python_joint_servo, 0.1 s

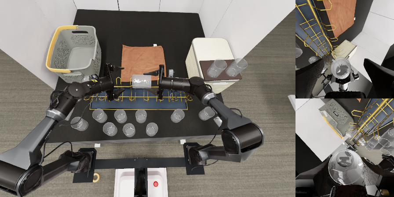R joints 17 90 -58 88 54 19, 329 -36 301, 29 92 -27, -69 0 -73, 65. L joints -18 77 -60 -50 33 -57, 336 84 312, 55 -65 -52, 66 -4 75, 97. Camera 0 0 850, 40 -6 -92, -5 -100 4
right.servo_j([0.290, 1.570, -1.019, 1.540, 0.944, 0.330])
right.gripper.move(0.065)
left.servo_j([-0.314, 1.343, -1.051, -0.881, 0.580, -0.991])
left.gripper.move(0.097)

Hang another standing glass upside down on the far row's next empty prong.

right.servo_j([0.292, 1.560, -1.031, 1.556, 0.960, 0.327])
right.gripper.move(0.054)
left.servo_j([-0.356, 1.347, -1.055, -0.854, 0.554, -1.055])
left.gripper.move(0.098)
